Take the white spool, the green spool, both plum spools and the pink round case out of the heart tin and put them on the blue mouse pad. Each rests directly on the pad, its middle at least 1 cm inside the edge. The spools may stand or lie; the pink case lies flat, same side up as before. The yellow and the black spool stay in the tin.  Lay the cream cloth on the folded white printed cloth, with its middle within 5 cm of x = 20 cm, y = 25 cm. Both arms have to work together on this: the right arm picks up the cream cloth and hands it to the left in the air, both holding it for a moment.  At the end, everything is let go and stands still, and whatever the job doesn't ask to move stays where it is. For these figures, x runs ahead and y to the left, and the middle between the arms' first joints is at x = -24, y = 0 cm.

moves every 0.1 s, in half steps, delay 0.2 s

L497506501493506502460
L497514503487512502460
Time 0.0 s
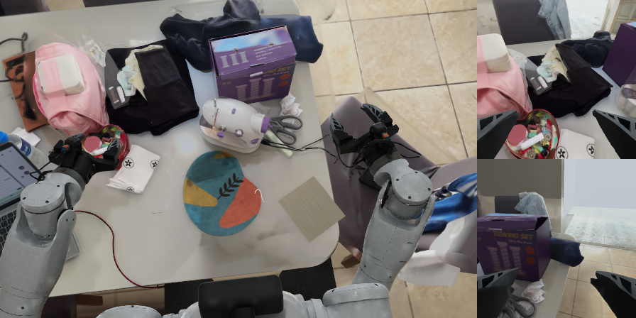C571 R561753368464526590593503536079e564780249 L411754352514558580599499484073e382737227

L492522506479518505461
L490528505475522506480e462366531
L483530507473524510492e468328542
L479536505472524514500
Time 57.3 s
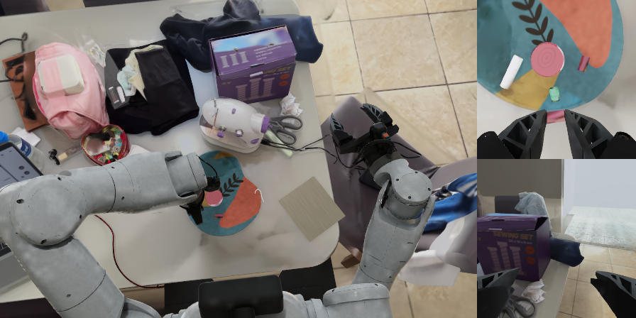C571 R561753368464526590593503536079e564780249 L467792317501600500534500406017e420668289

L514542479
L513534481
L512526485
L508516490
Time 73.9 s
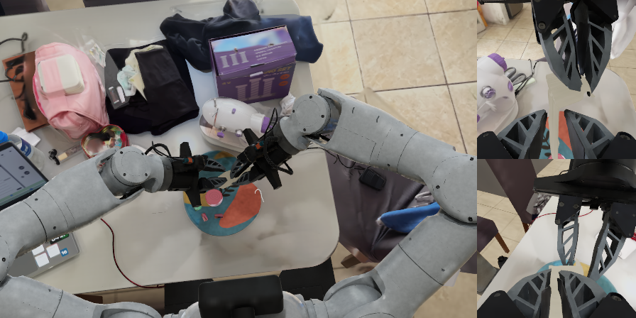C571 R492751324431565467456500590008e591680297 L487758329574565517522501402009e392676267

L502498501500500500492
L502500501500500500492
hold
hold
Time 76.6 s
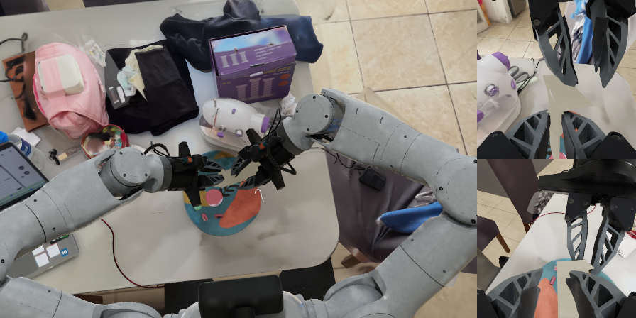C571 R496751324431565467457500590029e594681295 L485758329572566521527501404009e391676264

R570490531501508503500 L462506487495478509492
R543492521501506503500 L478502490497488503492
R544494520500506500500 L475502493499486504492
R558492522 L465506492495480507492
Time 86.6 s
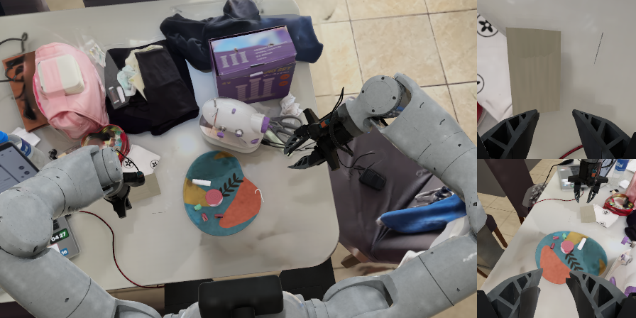C571 R523747335429565473464500593030e603683285 L418798324499600500530500405036e409667280

L502510501
L501504503
hold
hold
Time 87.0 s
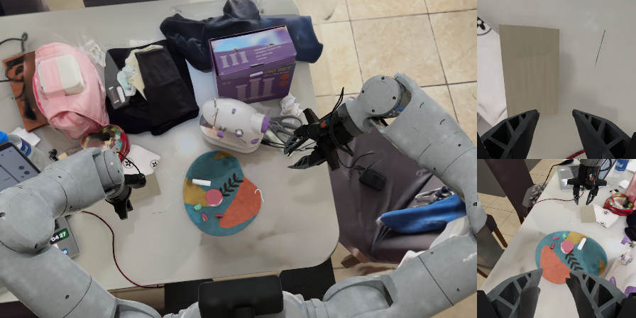C571 R523747335429565473464500593030e603683285 L418800324499600500530500405036e409668281

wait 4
L501506498
L501512498
L500512500
L499512502
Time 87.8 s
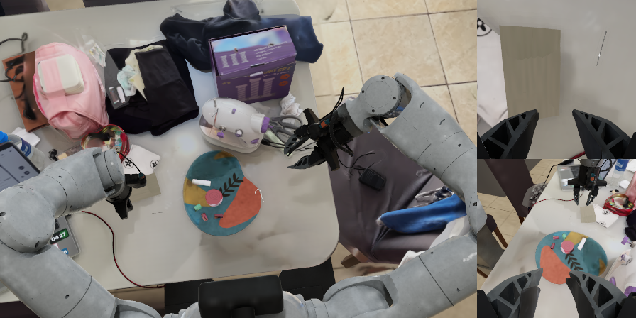C571 R523747335429565473464500593030e603683285 L418801324499600500530500405036e409669282

L499512502
L500512500
L500510500
L500510500
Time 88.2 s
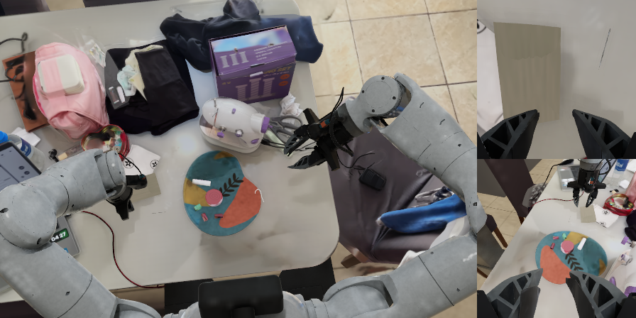C571 R523747335429565473464500593030e603683285 L418803324499600500530500405036e409671283

L500510500
L500508500
L500508500
L500508500
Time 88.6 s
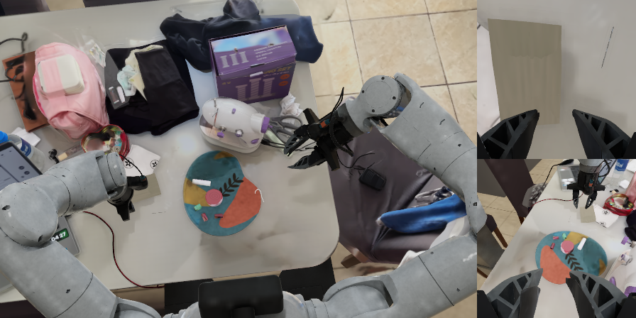C571 R523747335429565473464500593030e603683285 L418805324499600500530500405036e408672284

L500500500
L500500500
hold
hold
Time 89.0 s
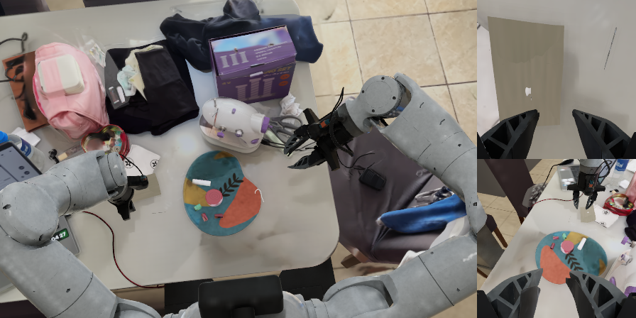C571 R523747335429565473464500593030e603683285 L418805325499600500530501405036e408672284

L501502498500500500465
L501502498500500500465
L501502496498500499478
L500502494
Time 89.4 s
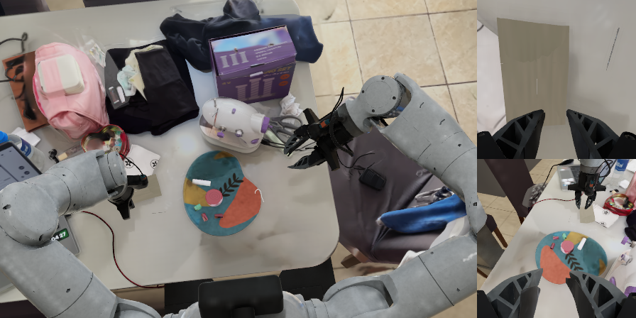C571 R523747335429565473464500593030e603683285 L418805326499600501530501405004e408672284

L499502496
hold
hold
hold
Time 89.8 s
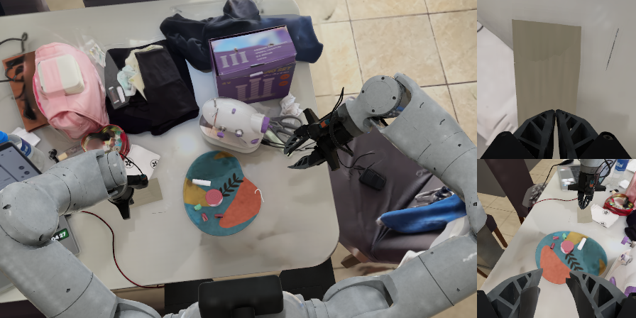C571 R523747335429565473464500593030e603683285 L418805325500600501530501405000e408672284

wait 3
L499490496
L499480496
L499482496508500503500
L499488496515500505500
L502494488513502505532
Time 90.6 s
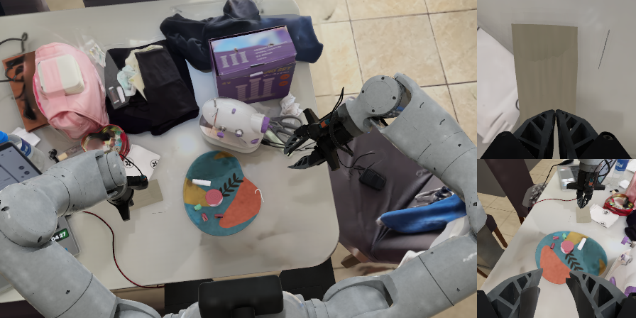C571 R523747335429565473464500593030e603683285 L419803324499600504530504405000e408670282

L502496488513502505532
L500496489513500505523
L500496487511500504506
L501496492511500504500
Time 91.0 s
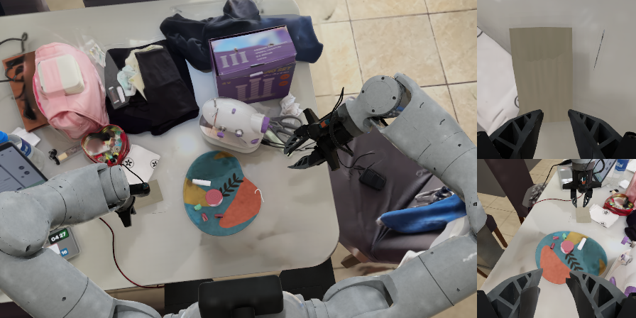C571 R523747335429565473464500593030e603683285 L419803322496599512528512405031e407668279

L499498496508500503500
hold
L496496505
L496496505
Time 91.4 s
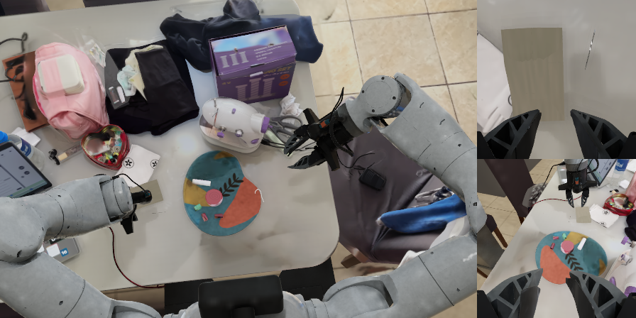C571 R523747335429565473464500593030e603683285 L420803320495599516528517406032e405668277

L496496505
L497498503
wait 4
L501504496500496500500
L503508492500494500500
L505508493
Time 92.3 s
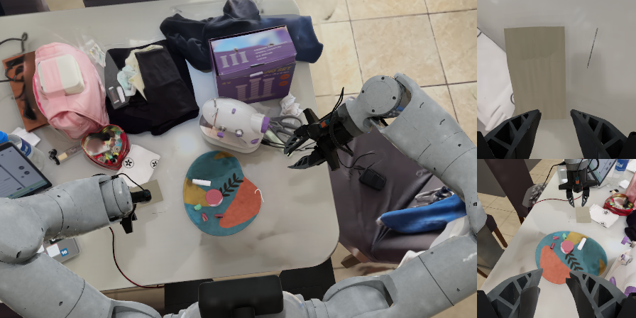C571 R523747335429565473464500593030e603683285 L419802321494598517529518406032e405668277

L506508494498498499500
L506508494498496499500
L506510496
L505510498
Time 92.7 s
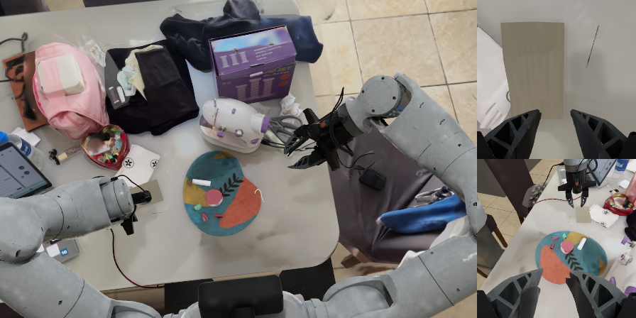C571 R523747335429565473464500593030e603683285 L419804319493598516532518407032e405669277

L503508499
L502508501
L504508501
L504508499
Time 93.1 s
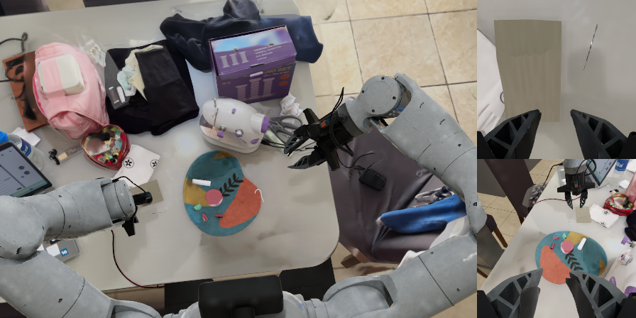C571 R523747335429565473464500593030e603683285 L419806319493598516532517407032e404670278

L504508499
L500500500
L500500500
hold
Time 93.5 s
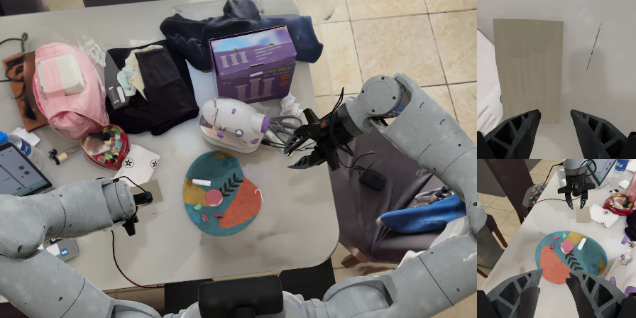C571 R523747335429565473464500593030e603683285 L419806320493598516532518407032e404671278

hold
L503502497500500500468
L503502497500500500468
L504502495498500499481
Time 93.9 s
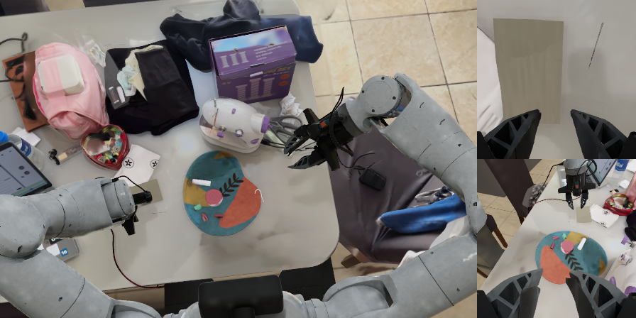C571 R523747335429565473464500593030e603683285 L419806320493598517532519407011e404670278

L501502496
hold
hold
hold
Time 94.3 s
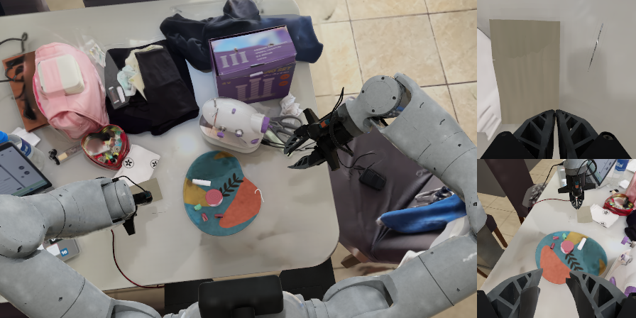C571 R523747335429565473464500593030e603683285 L419806320493598517532518407000e404670278

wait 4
L500482500
L500464500
L508458513498500499500
L520464522496500499500
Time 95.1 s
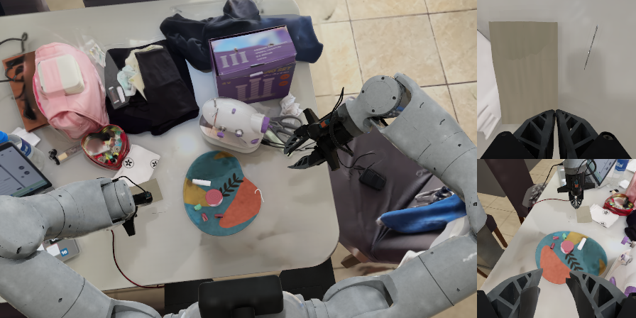C571 R523747335429565473464500593030e603683285 L420802319494599515533516407000e406669278

L531480534494502498540
L533492539494502498540
L536498538492500497540
L534500535493500495540
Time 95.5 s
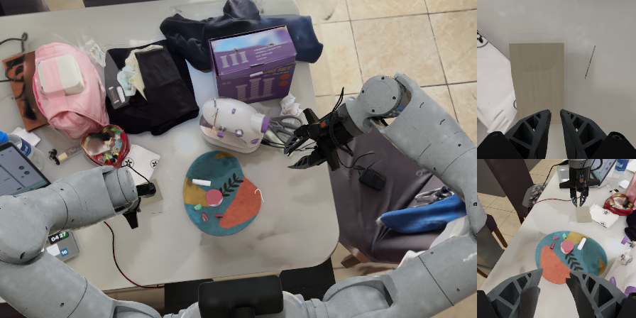C571 R523747335429565473464500593030e603683285 L425799324496599509533510406036e409667279

L522498527497502497536
L518498521496502499522
L521500520496500499508
L520500522496500499500
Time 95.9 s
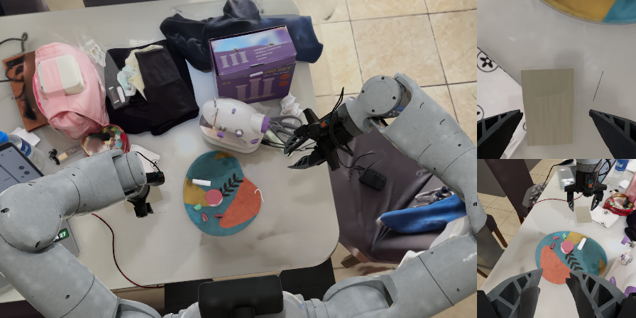C571 R523747335429565473464500593030e603683285 L430800328498600505533505406078e412669284

L516498516
L513498517498502499500
L512498515
L512498515498500499500e502508507
